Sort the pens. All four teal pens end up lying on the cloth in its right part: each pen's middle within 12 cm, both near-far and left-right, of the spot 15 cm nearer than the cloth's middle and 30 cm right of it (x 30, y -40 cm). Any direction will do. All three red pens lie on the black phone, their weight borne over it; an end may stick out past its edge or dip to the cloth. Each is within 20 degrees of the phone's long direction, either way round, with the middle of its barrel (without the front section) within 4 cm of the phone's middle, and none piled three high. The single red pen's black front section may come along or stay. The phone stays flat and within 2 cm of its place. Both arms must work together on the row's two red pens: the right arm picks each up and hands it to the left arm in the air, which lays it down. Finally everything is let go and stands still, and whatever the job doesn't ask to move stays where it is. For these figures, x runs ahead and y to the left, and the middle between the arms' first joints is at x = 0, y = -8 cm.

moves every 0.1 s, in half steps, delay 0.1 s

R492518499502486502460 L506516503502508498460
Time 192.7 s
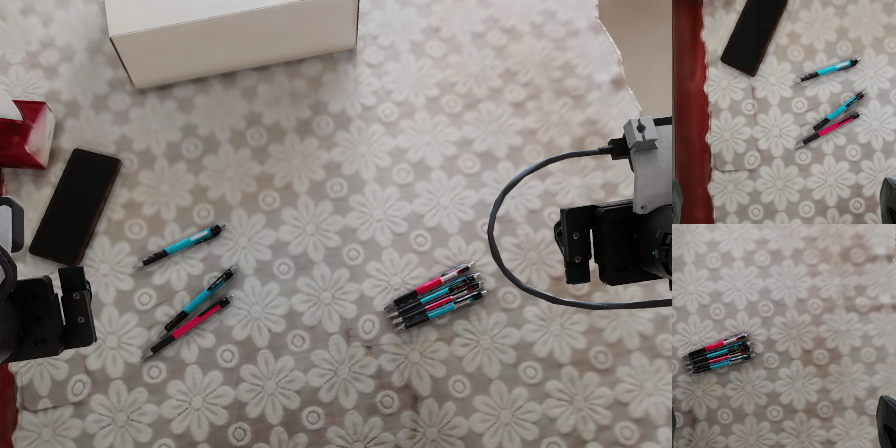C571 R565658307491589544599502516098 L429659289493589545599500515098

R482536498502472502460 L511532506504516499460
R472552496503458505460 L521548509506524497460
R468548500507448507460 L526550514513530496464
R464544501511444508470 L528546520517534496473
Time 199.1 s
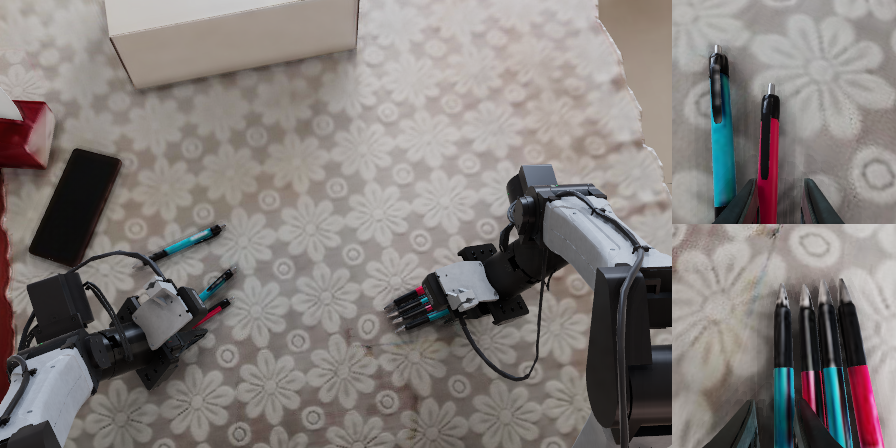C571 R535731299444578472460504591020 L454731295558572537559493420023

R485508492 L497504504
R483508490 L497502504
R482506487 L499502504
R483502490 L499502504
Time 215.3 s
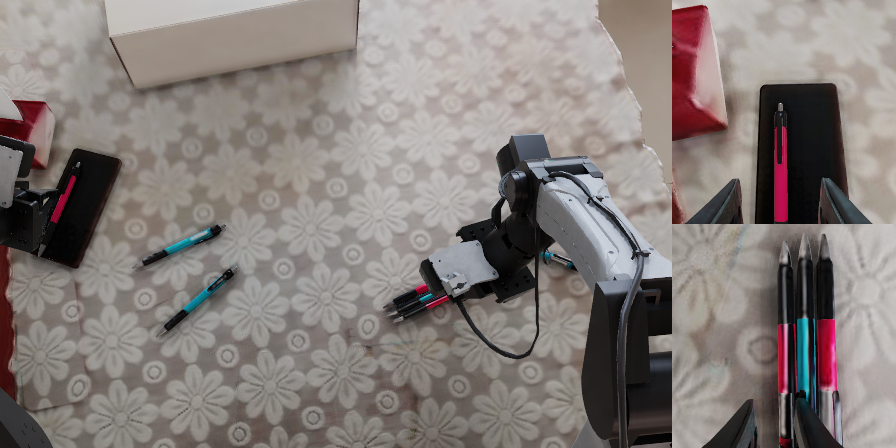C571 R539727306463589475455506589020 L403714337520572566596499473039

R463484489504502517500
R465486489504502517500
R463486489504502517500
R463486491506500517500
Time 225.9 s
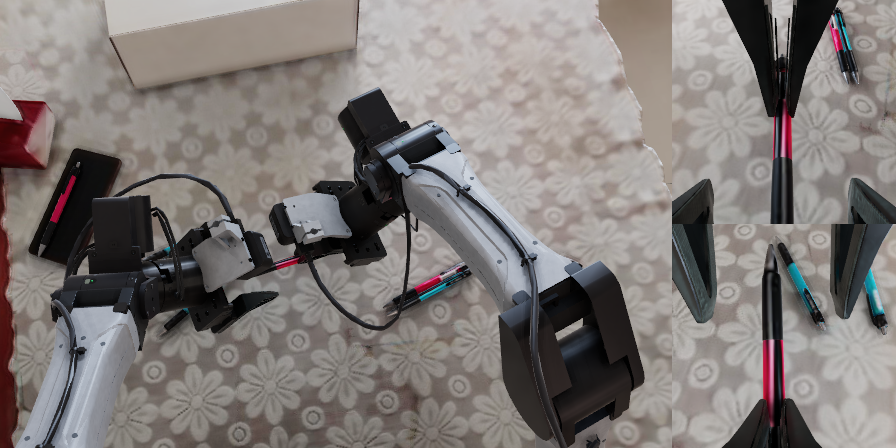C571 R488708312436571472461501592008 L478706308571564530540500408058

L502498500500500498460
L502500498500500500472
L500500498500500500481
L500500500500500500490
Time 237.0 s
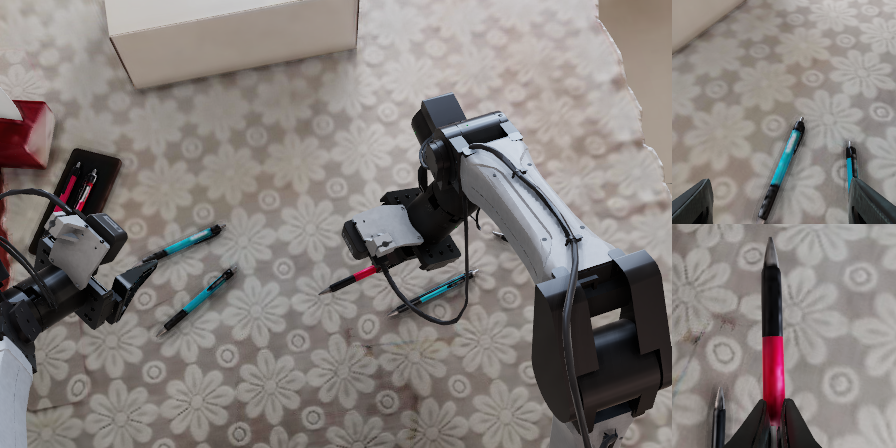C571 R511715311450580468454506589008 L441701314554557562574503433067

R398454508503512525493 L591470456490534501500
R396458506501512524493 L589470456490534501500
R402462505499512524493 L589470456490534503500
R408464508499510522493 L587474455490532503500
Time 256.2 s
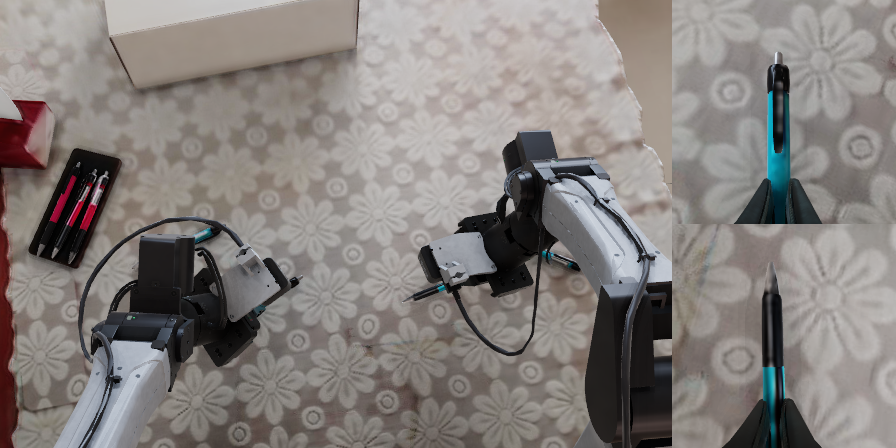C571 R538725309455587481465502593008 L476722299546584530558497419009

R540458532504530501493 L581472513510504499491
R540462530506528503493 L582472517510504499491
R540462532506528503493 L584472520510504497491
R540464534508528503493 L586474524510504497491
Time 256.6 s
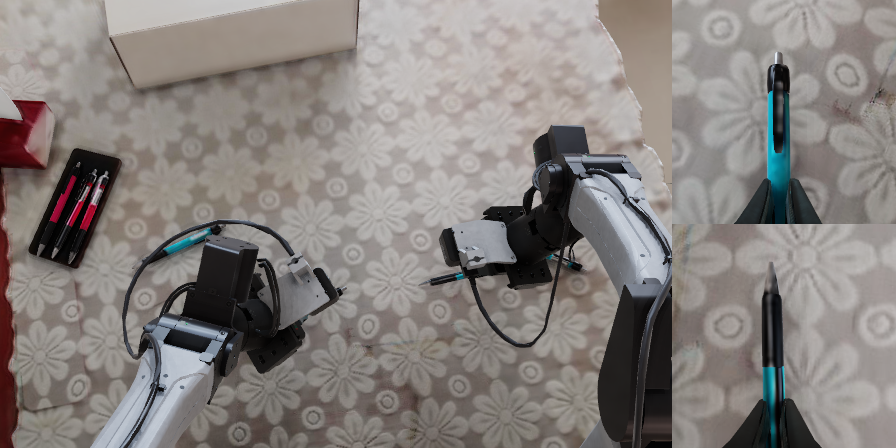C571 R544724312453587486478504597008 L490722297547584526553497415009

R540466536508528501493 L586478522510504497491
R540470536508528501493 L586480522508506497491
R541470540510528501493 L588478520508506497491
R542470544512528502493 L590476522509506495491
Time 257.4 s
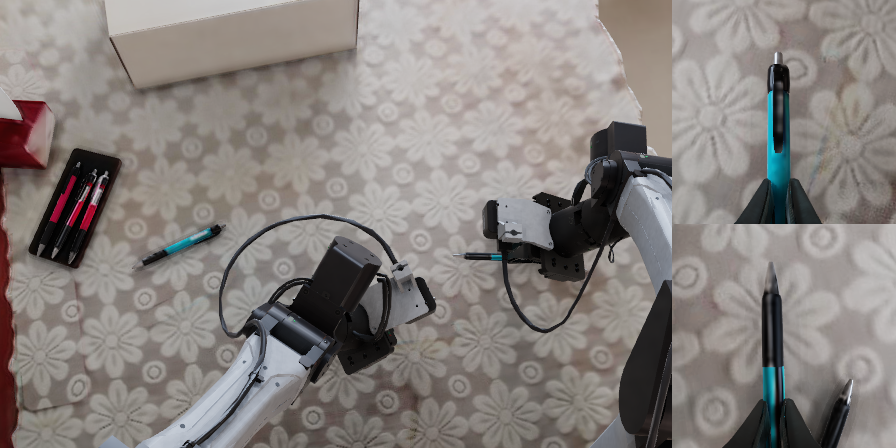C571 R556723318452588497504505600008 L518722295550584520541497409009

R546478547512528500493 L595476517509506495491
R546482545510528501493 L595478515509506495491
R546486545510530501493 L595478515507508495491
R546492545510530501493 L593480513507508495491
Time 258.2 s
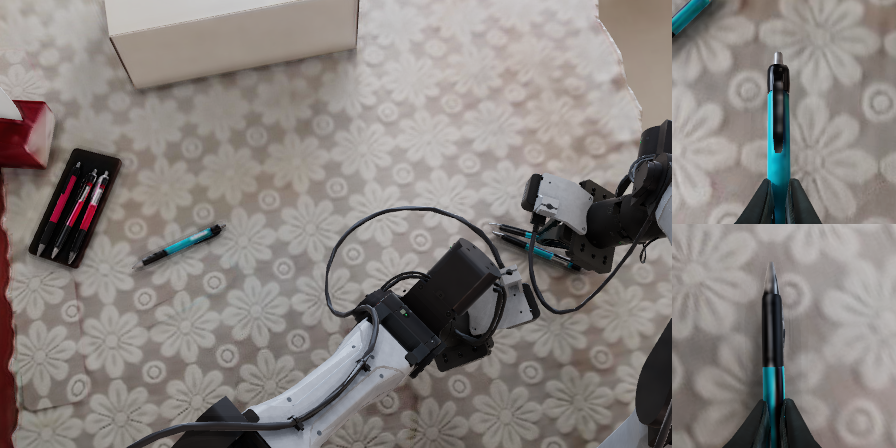C571 R568724324454588512530503595008 L547721295554583516530499404009

R532522535508520499493 L585500501502508498491
R525518528508514501493 L558500506
R520520519506510501493 L546510506502504500491
R518520515504508501493 L535516507
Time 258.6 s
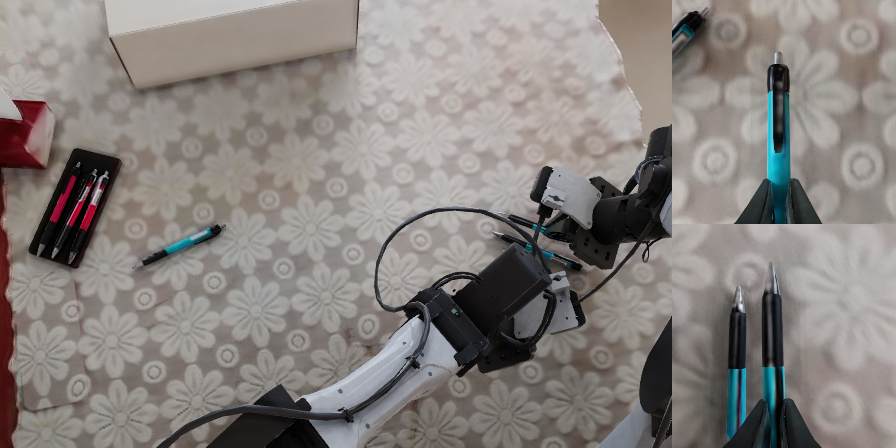C571 R572727328455588516537502593008 L559723294555583513525499403009

R516520514504506501493 L537518509504504499491
R515516512504504501493 L533514507
R515514510 L531508508507502495491
R513510510504504501493 L530498514507502493491
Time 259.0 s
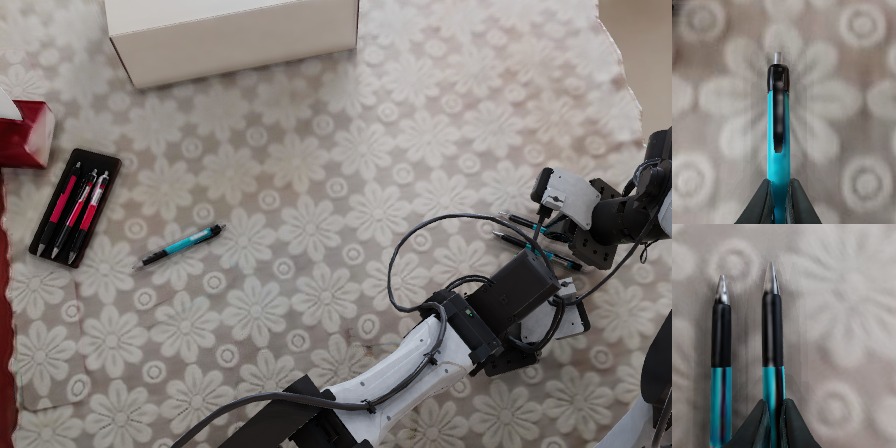C571 R572730329455588517538502592008 L561730293552585510523497403009

R511508510 L528496516509500491491
R511508508 L526496518507500491491
R511506508 L524498515507500493491
R511506508 L522502513507500493491
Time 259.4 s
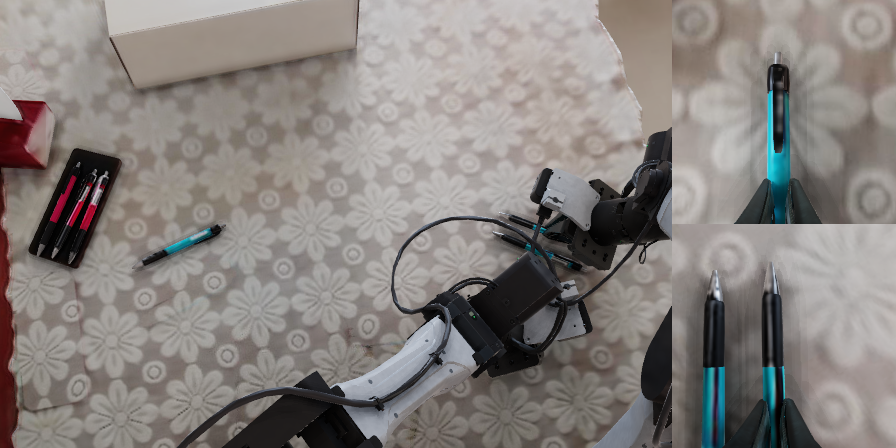C571 R573731329456588517538501592008 L563732293553584511523498403009

R511506506 L523504511507500495491
R511506506 L521500511507500495491
R509504505 L517498508505500497491
R509502507 L513498508
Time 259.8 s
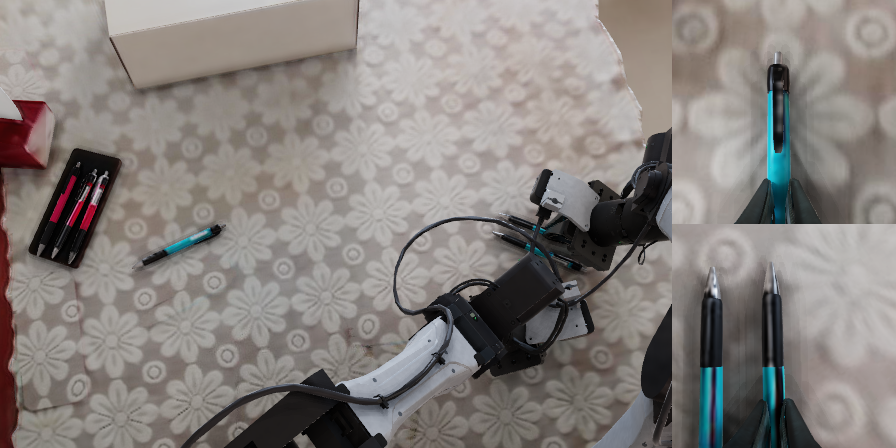C571 R573732329456588517539501592008 L564733294554583511523499403009

R509500507 L511498508
R509500507 L511498508
R509500505 L511498508
R509500505 L509498507
R505500505 L505498505
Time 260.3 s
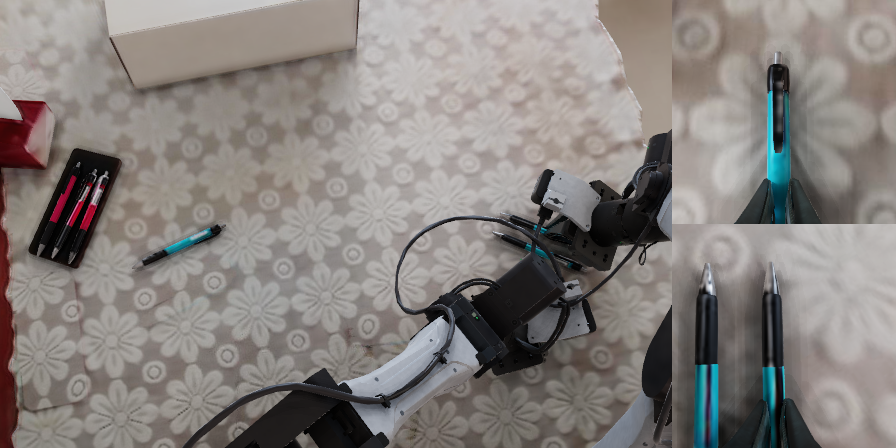C571 R574732329456588518539501592008 L565733294555583512522499403009

L504496503
L502496502
L502498502
hold
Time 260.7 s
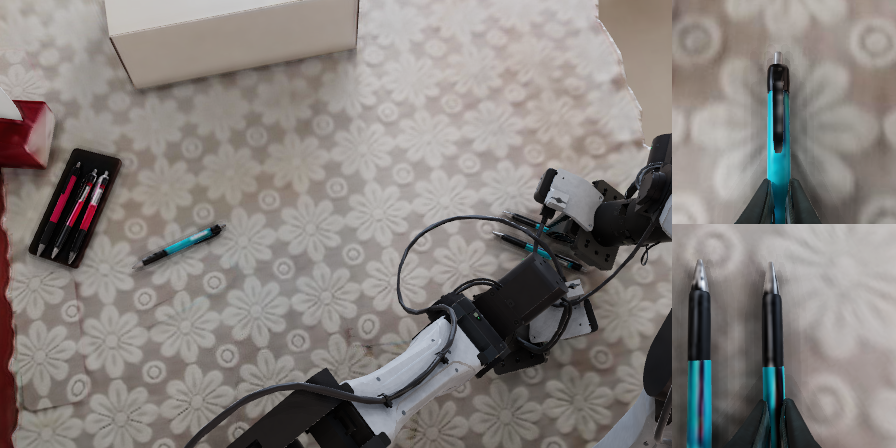C571 R574733330456588519540500592008 L565733294555583513523500403009

L502496502
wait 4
R500498500500500500533 L500498500500500498523
R500498500500500500533 L500498500500500498523
R500500500500500500523 L500498500500500498518
hold
hold
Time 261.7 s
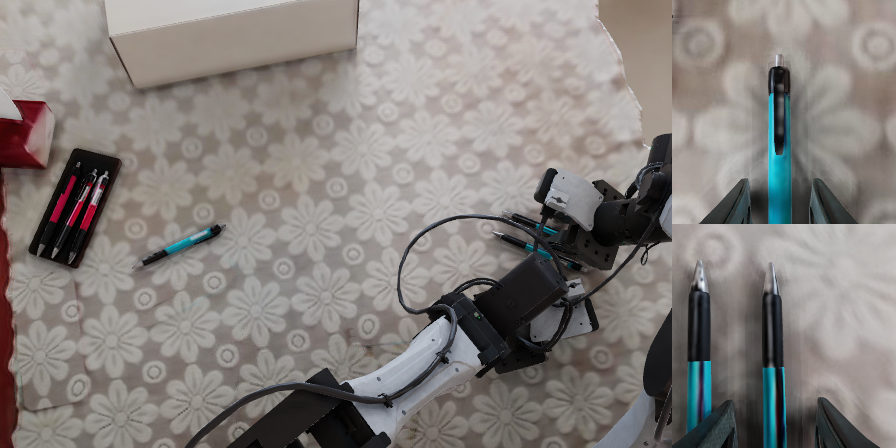C571 R574733330455587519540500592040 L566732295555582513523500403031

hold
R500470500 L498472498
R500442500 L498442498
R512422500 L482426496
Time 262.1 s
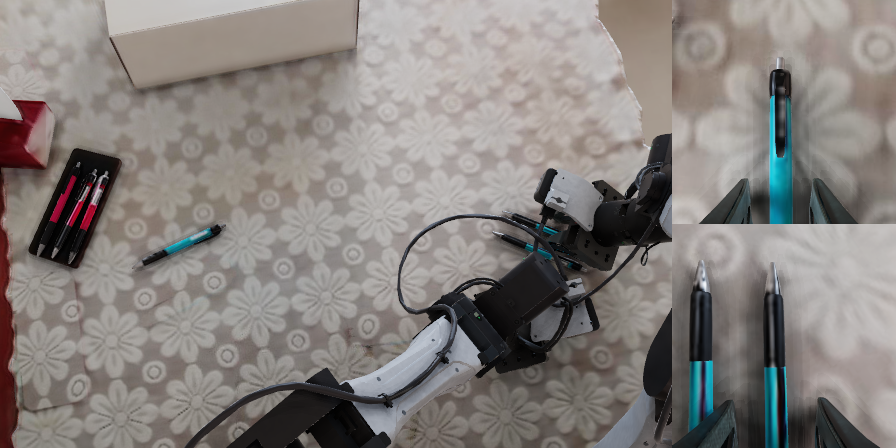C571 R574732329455587518540501592040 L566732295555583513523500403031

R524408499 L470408498
R542402500 L449408501503498496500
R553406497 L427424504502496498500
R561412498 L406456509
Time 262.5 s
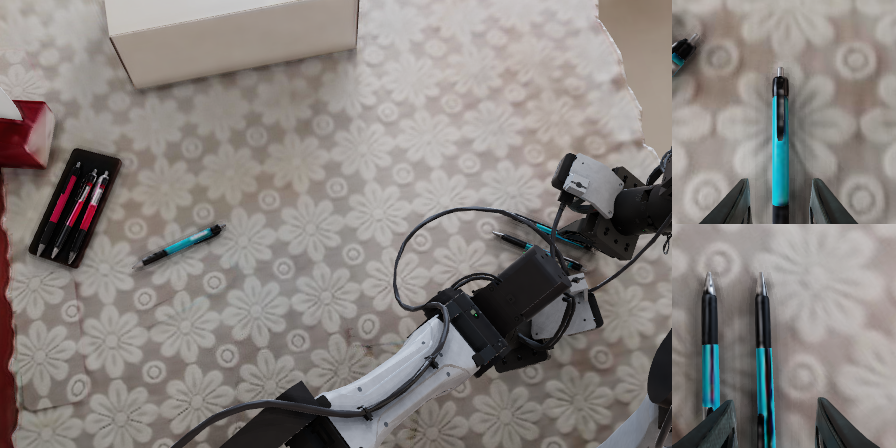C571 R578722331455587519542501591040 L563722294556582514524500403031

R559420496 L402480511497496504500
R553436493498494502500 L404488509
R548454490495492503500 L410486508500500500500
R524478483492492503500 L414480508
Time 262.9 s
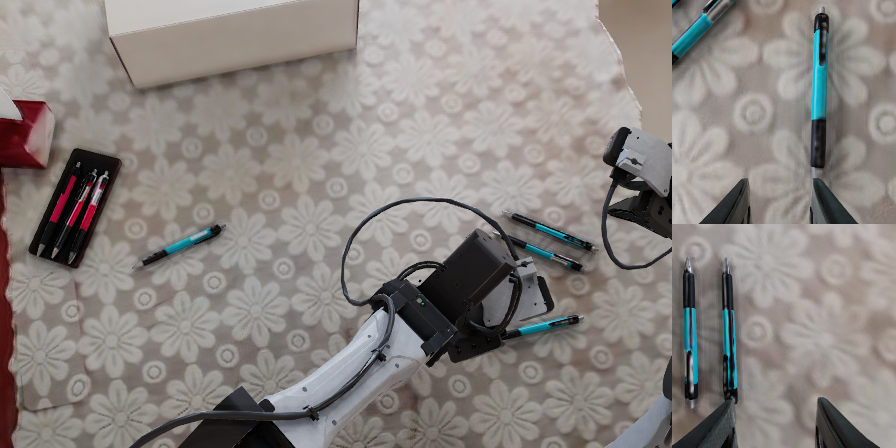C571 R590710334457587524543497590040 L547721297553583516529499404031

R506488483494494503500 L418474511503502496500
R494492483494494503500 L419474513505502495500
R495494489 L421476514505502495500
R497494494 L420480511505502497500
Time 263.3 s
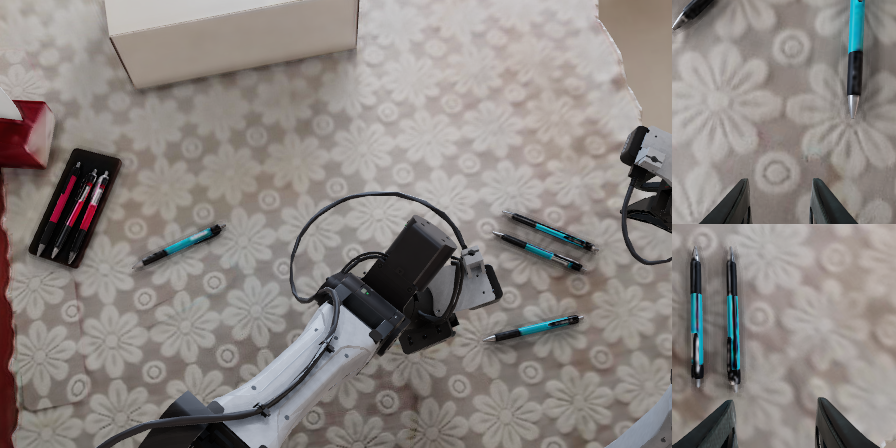C571 R592708332456587521542500591040 L533721300552584517533499405031

R499494496 L422482512505504497500
R500494498 L420482511503504496500
L418484509503504496500
L417484505
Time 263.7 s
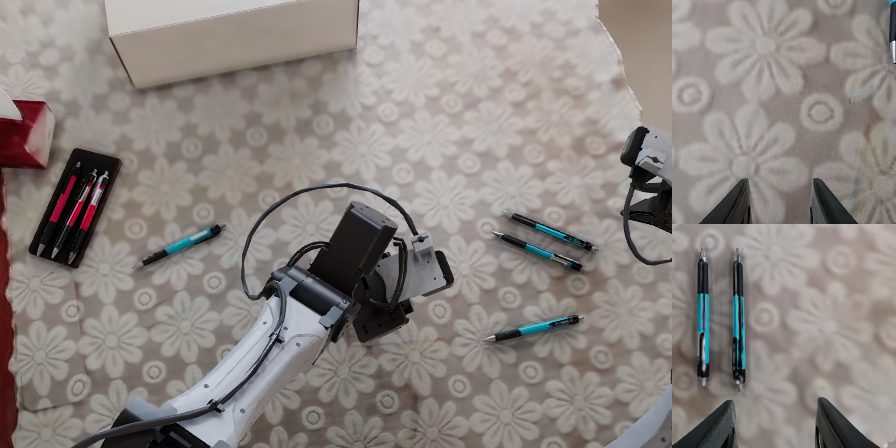C571 R592707332455587520541500591040 L519720305552583520536500407031

L417486499500504498500
L418488497
L418488497500504498500
L418490497
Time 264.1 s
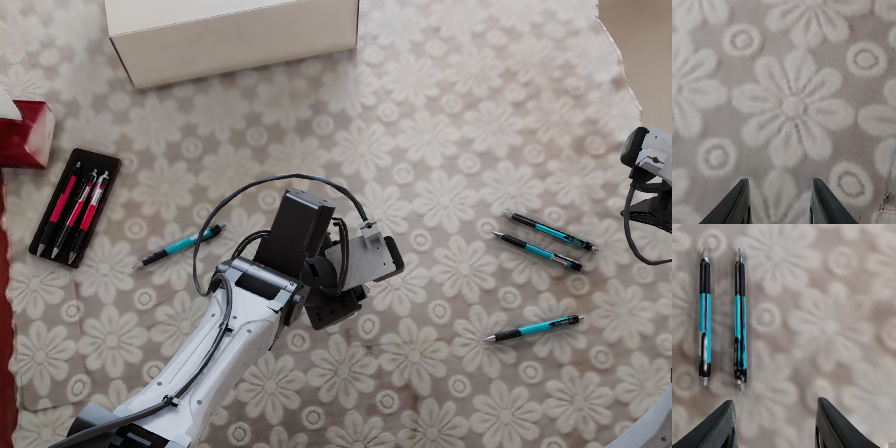C571 R592707332455587519540501592040 L505720309551583522539501408031

L420490495498504498500
L422490495498506498500
L422490493498506498500
L422490493499506496500
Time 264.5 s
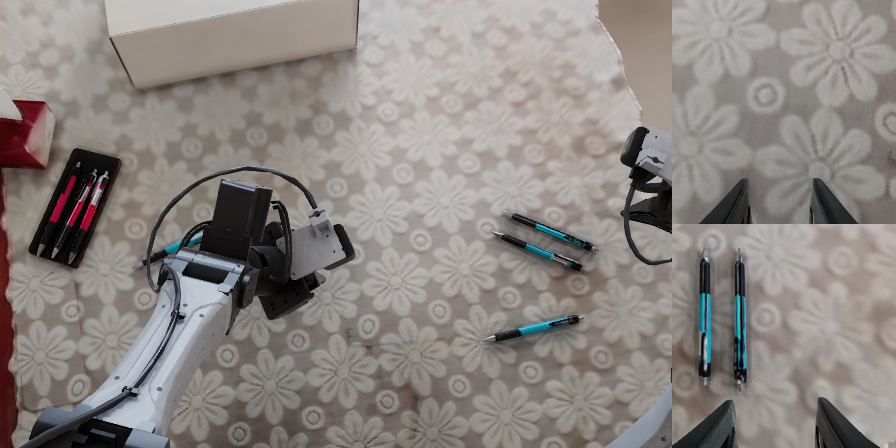C571 R592707332455587519540501592040 L491720312550583524542501409031

L422488493499506496500
L426488496499506496500
L427488500499506496500
L429488504499506496500
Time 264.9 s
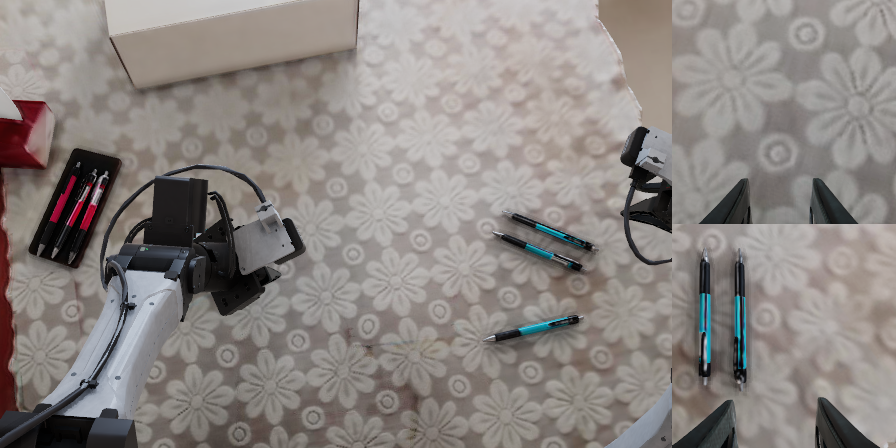C571 R592707332455587519540501592040 L477720314549583526544501410031

L429492504497506495500
L427500500495504495500
L430500498495504495500
L430502498495504495500
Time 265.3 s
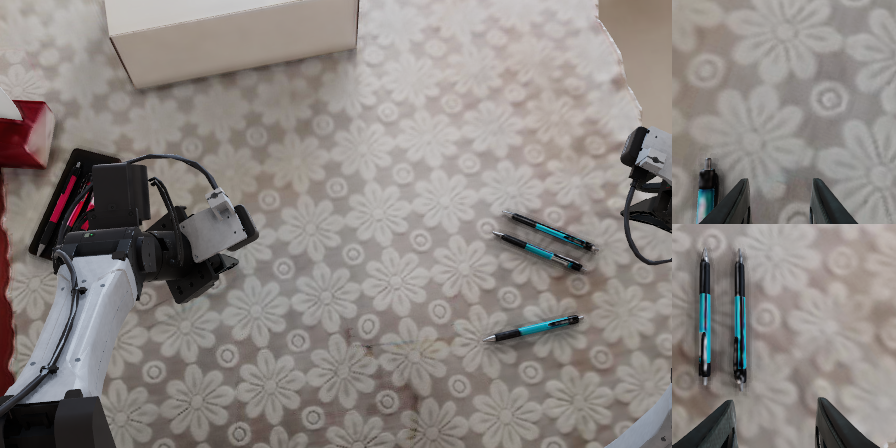C571 R592707332455587519540501592040 L463719317548583528547503412031

L434504499495506493500
L458502494495506493500
L469506492495506493500
L475506491495506493500
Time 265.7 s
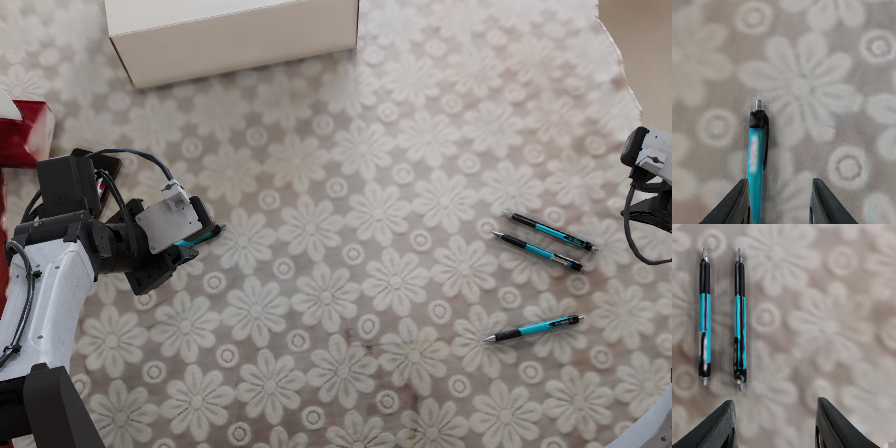C571 R592707332455587519540501592040 L450721320547583529549504413031

L473508494495506491500
L473508494495504491500
L481508491495504491500
L491504491497504492500
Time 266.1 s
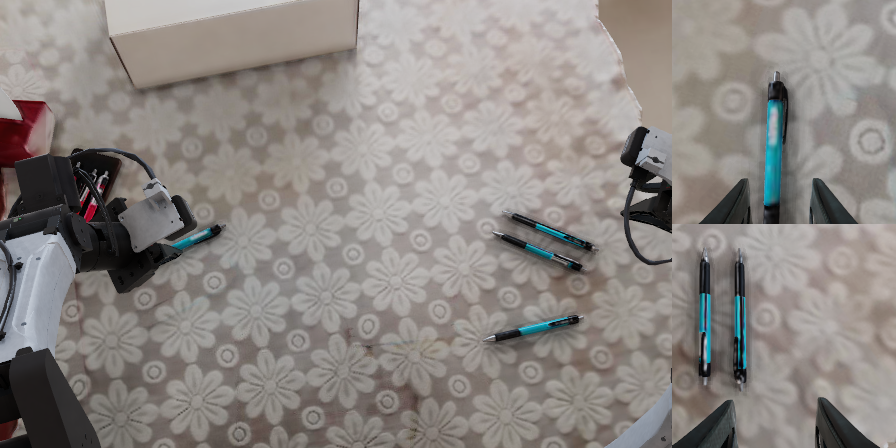C571 R592707332455587519540501592040 L445723321547584529549503413031

L495504491497504492500
L495504491497504492500
L493506493497502492500
L493506493497502492500
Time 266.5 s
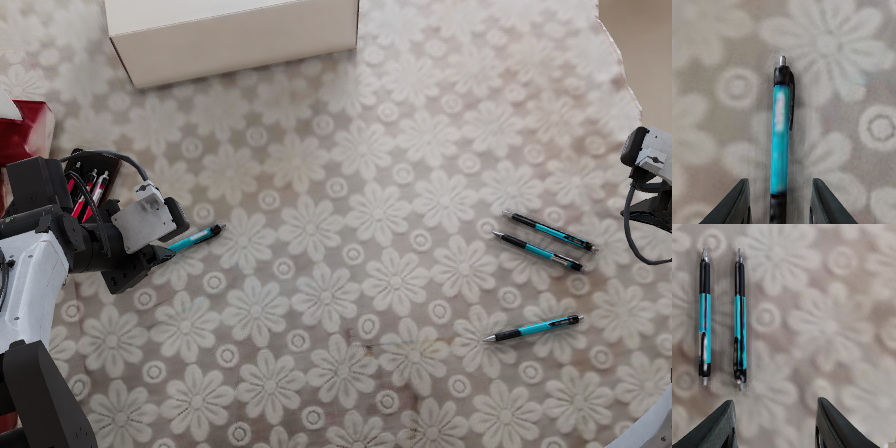C571 R592707332455587519540501592040 L442724321547583529549503413031

L495504495497502492500
L499500496497504494500
L503496494499504494500
L507494493497504492500
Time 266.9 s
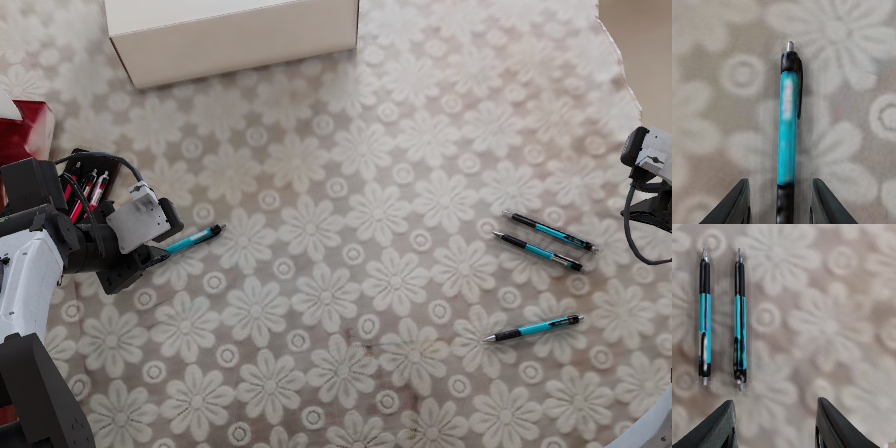C571 R592707332455587519540501592040 L441726322547584529549503413031

L507494491497502492500
L507494491497502492500
L508496489497502492500
L507496491497502494500
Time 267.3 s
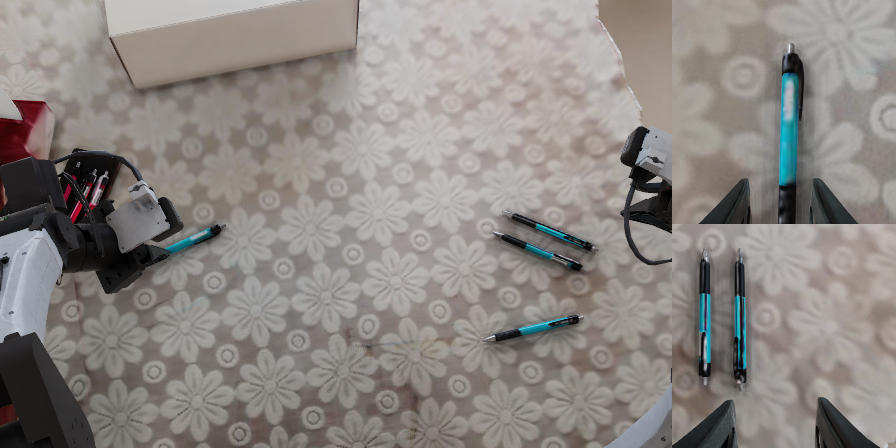C571 R592707332455587519540501592040 L441726322548583529548503413031

L505498493497502495500
L503498494
hold
hold
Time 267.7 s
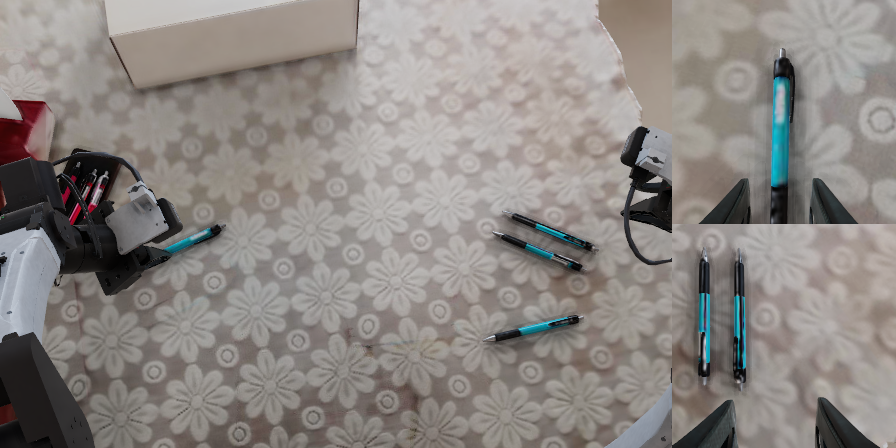C571 R592707332455587519540501592040 L441725321550582528548501412031

hold
hold
hold
L507512507500502500500
L515520512
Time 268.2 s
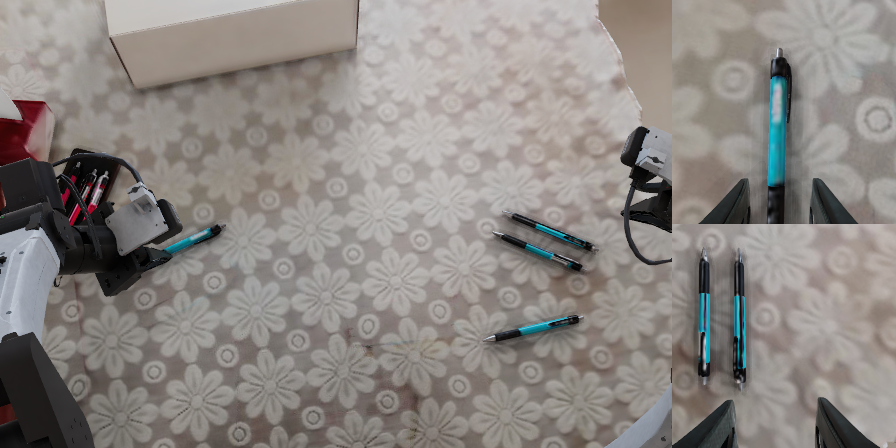C571 R592707332455587519540501592040 L441725321550582527548500412031

L520524515500504500500
L516516516
L514512516
L510510515
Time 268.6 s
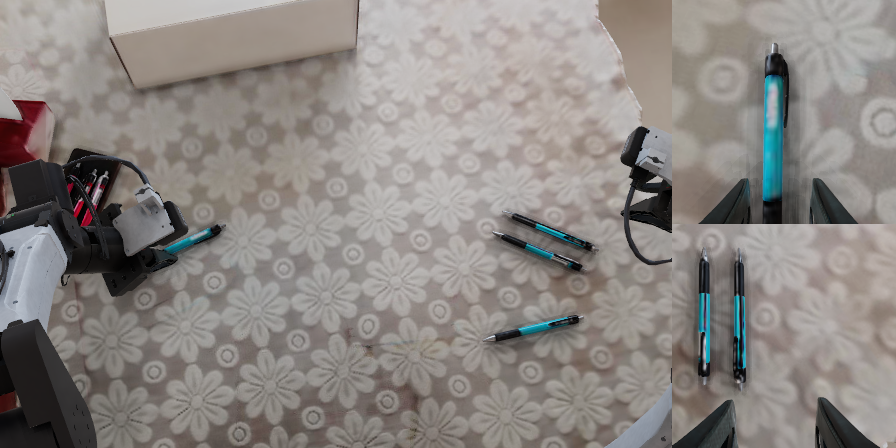C571 R592707332455587519540501592040 L443729321551582525546498411031

L508514515
L511516512
L513518510
L513518508
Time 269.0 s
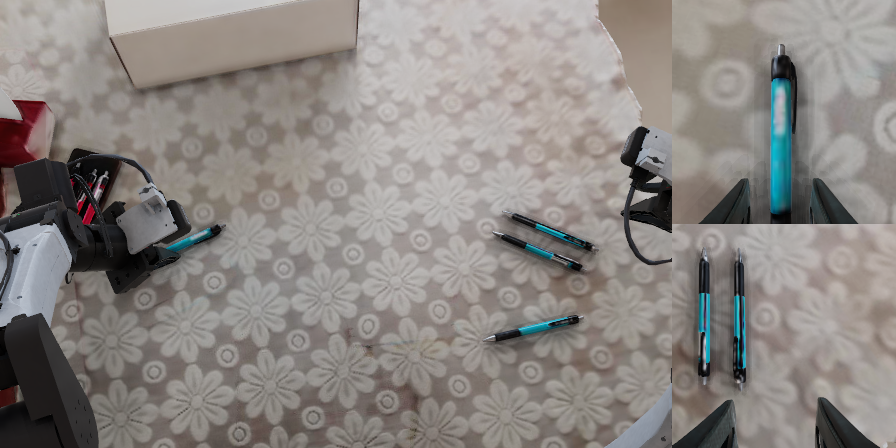C571 R592707332455587519540501592040 L443730323551582526546500411031

L512516504
L510512499
L510510497
L511508495
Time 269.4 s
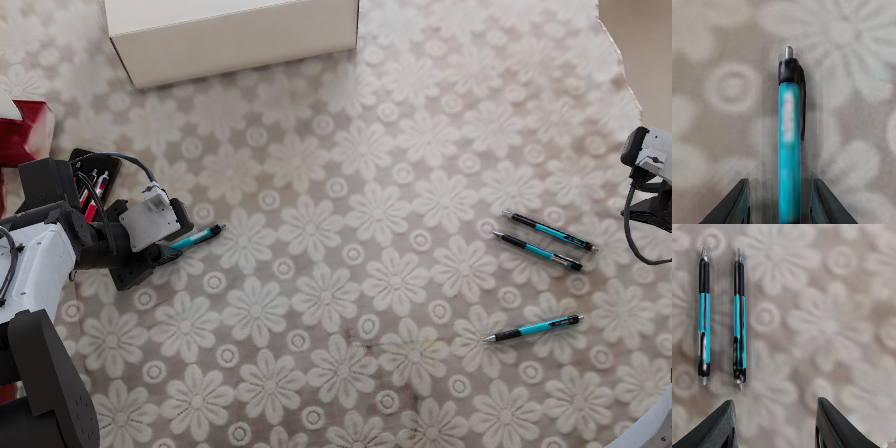C571 R592707332455587519540501592040 L443731324550582527546501411031

L511508495
L511508495
L509508495
L505504497
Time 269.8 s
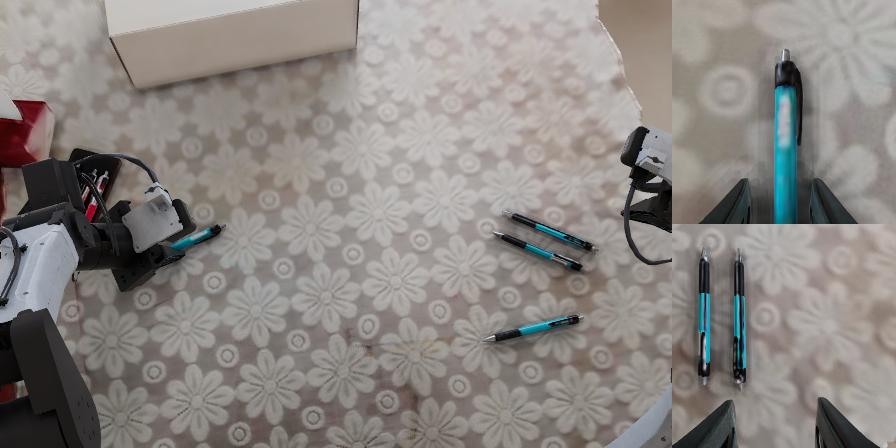C571 R592707332455587519540501592040 L444732323551582526546500411031

hold
hold
hold
hold
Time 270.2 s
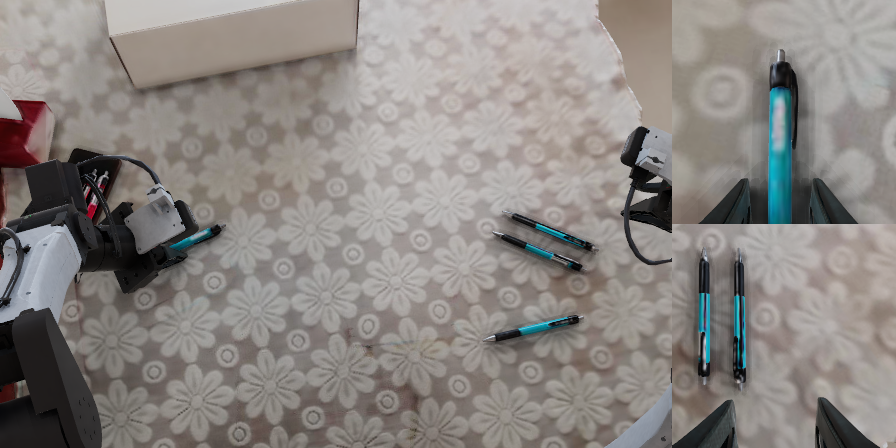C571 R592707332455587519540501592040 L445733323551582526546500411031

hold
L498500500500502502469
L498498500500502502469
L498500500500502502487
L498500500500502502492
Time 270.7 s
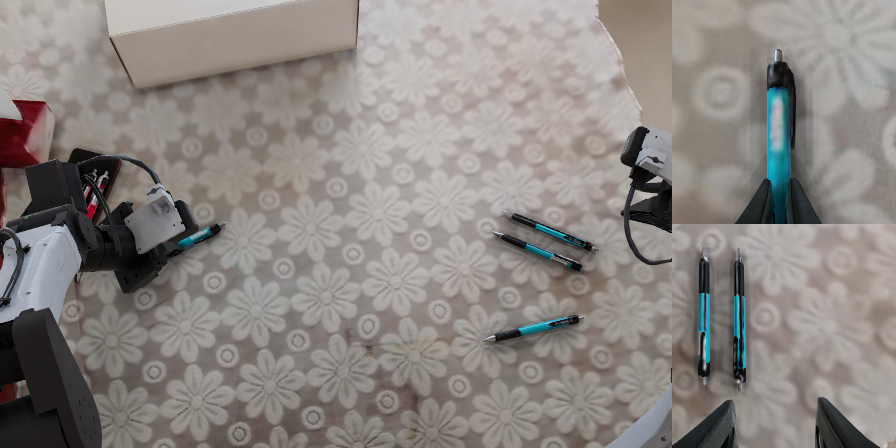C571 R592707332455587519540501592040 L445733323551582526546500411009

L498500500500500502492
L498500500500500502492
L506476499
L514454498
L535434495500502500491
L549414495502504500491
L563414496506502501491
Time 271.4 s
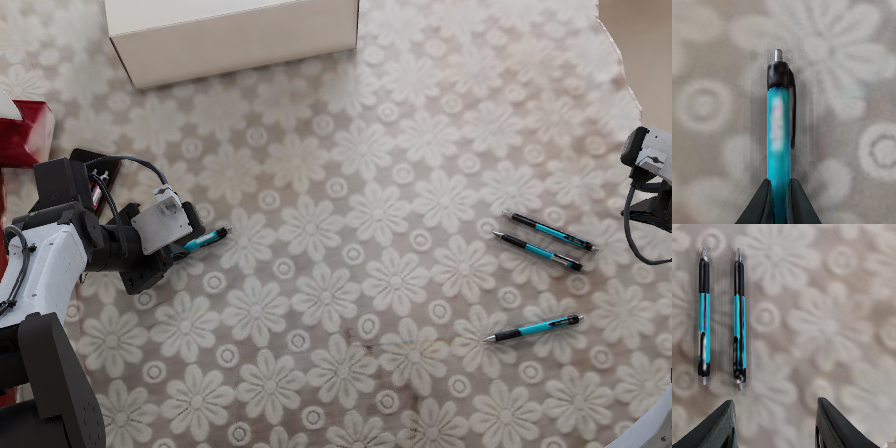C571 R592707332455587519540501592040 L448730321551583523544497410009

L569426495506502501492
L576450492
L579472484500498498492
L579486483498498498491
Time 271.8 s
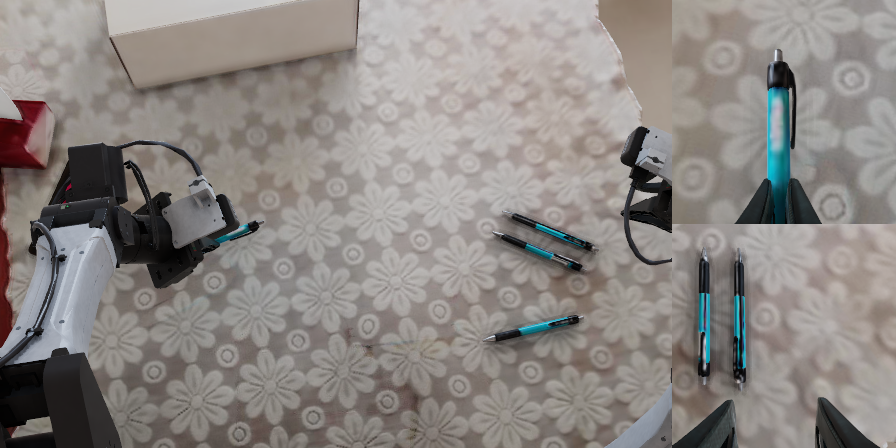C571 R592707332455587519540501592040 L461721320552583522540499408009

L578486490
L577482498506496499491
L577478500510496499491
L578478503510496499491
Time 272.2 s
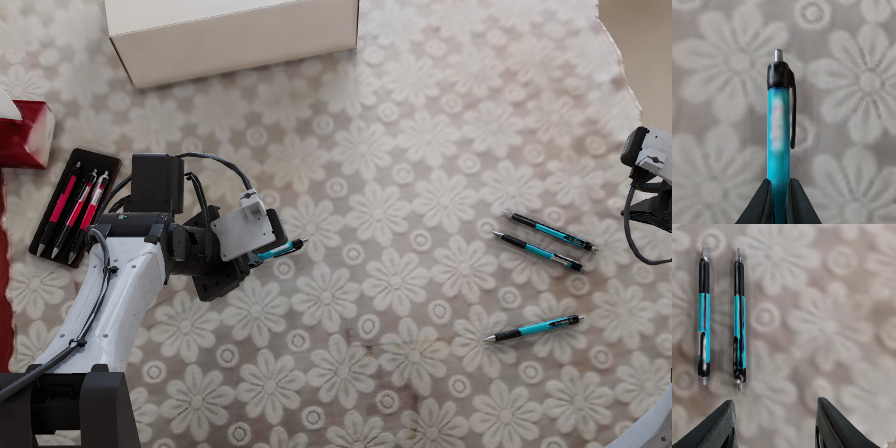C571 R592707332455587519540501592040 L475722315553583516537495407009

L578478503510496499491
L578478505510496497491
L578478505510496497492
L578478505510496497491
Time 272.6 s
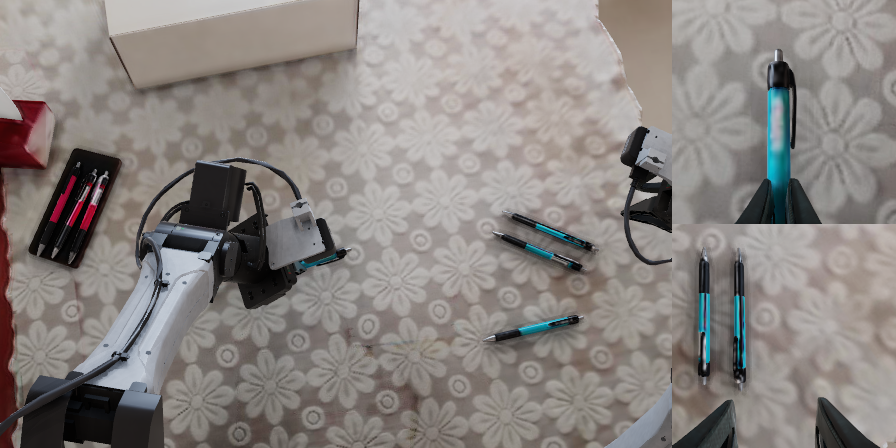C571 R592707332455587519540501592040 L489722313553584515534496406009

L580478505510496497491
L580478505508496497491
L580478505509494495491
L582480509509494495491
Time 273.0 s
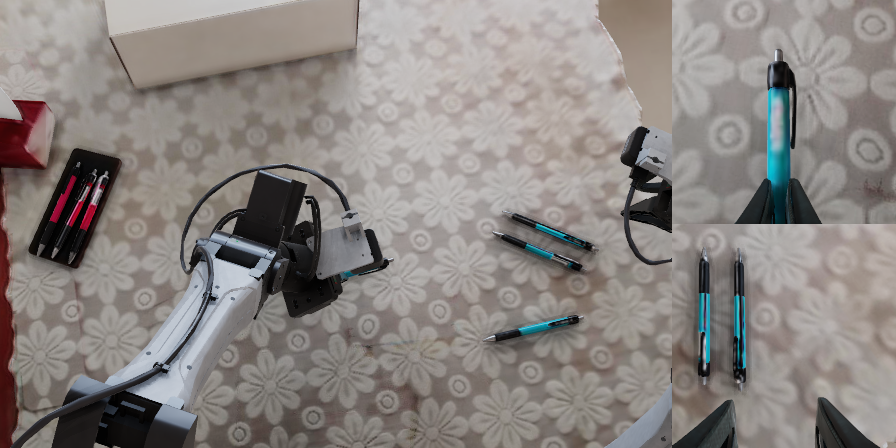C571 R592707332455587519540501592040 L503722310553584513531496405009

L585480514511494495491
L589480516511496495491
L590482518511496495491
L588486518509496495491
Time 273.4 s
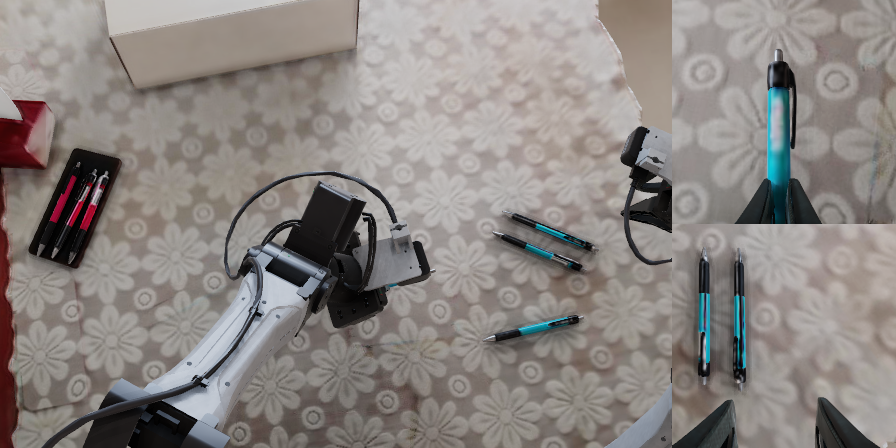C571 R592707332455587519540501592040 L517721306553584513528497404009

L589486516509496495491
L591486516507496495491
L591486514507496493491
L593486515507496493491
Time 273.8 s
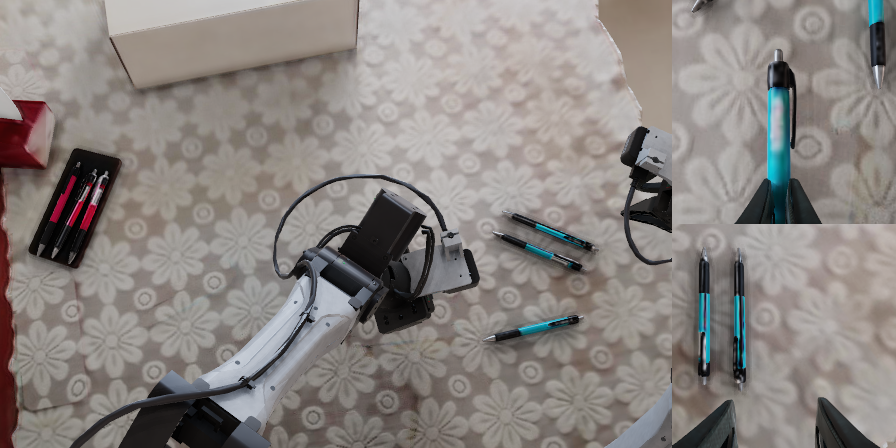C571 R592707332455587519540501592040 L531721305553584512525497403009

L591488512507496493491
L593488513507496495491
L593488511507496495491
L592494508507496495491
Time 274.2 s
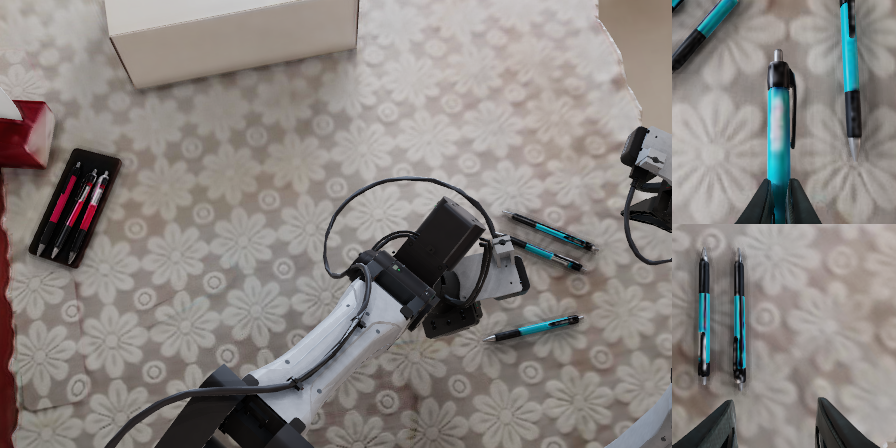C571 R592707332455587519540501592040 L545721303554584511523498403009

L584502505505496495491
L557504508503496496491
L543514512503494496491
L536518515505494497491
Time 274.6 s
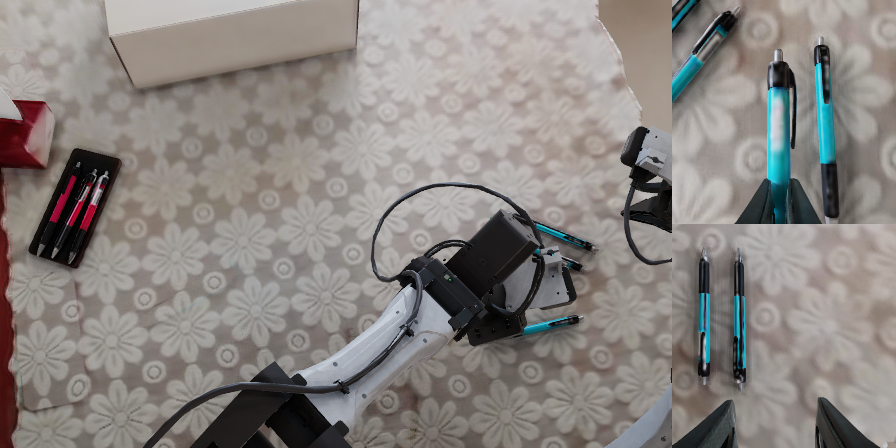C571 R592707332455587519540501592040 L557723301554583510521498402009

L536522517505496495491
L535516521507496493491
L534510519507496491491
L532502520509496491491
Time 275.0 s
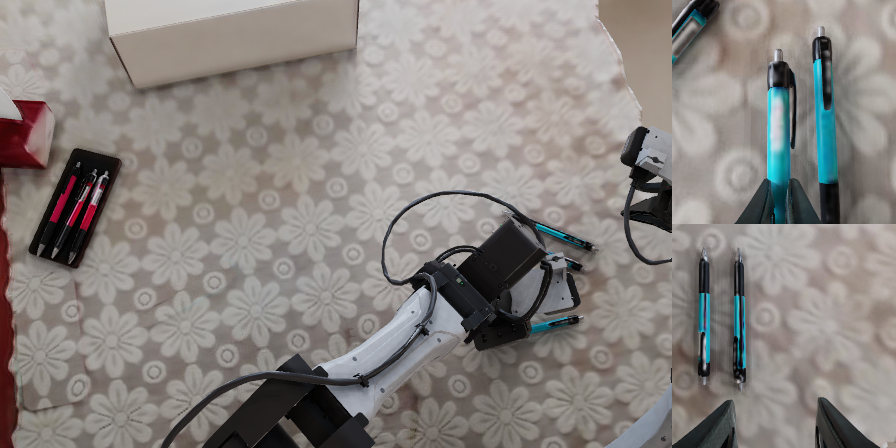C571 R592707332455587519540501592040 L559729300552585508521497402009

L529498524510496489491
L527500526510496489491
L525502526509496491491
L523504523509496491491
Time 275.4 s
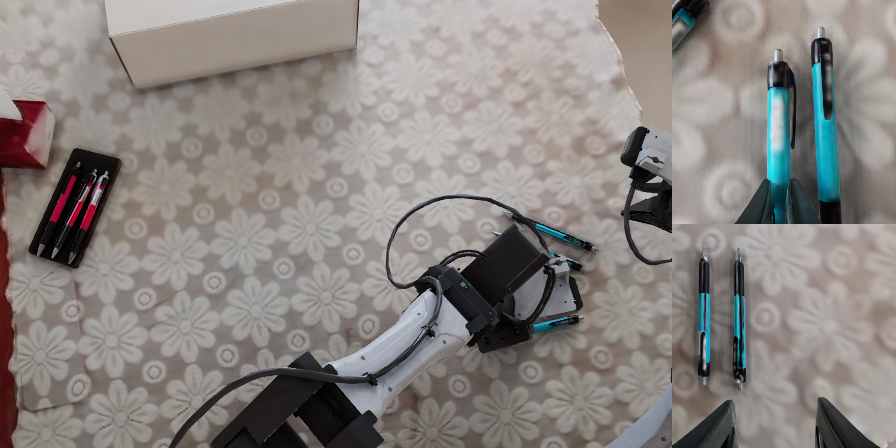C571 R592707332455587519540501592040 L560732300552585509521497402009

L523504521507496491491
L522500519507496491491
L518500517505496493491
L514498516505496495491
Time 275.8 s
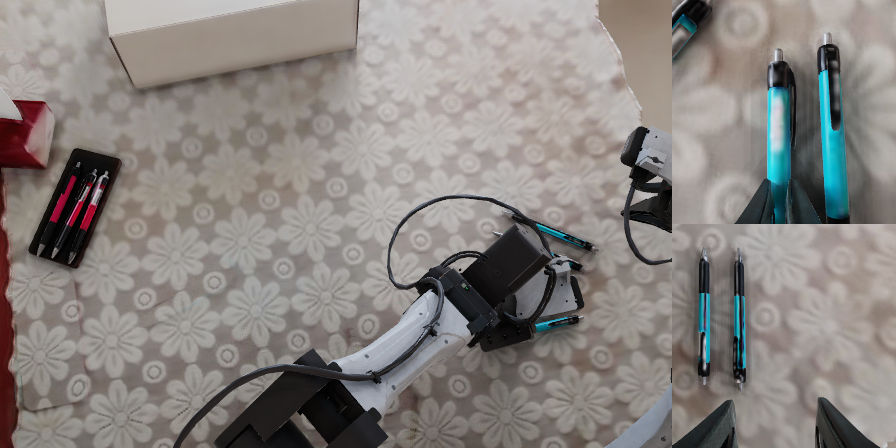C571 R592707332455587519540501592040 L562733301554584510521498402009

L514498516505496495491
L514498516505496495491
L514498516505496495491
L512498514505496495491
